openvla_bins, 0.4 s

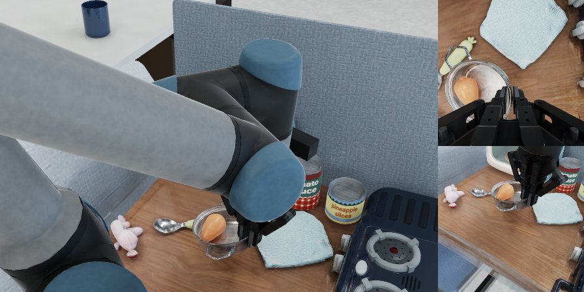R 46 131 818, -6 81 59, 77 41 -49, 9. Camera 647, 0 -83 -56

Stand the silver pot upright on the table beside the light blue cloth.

114 147 136 129 116 122 1
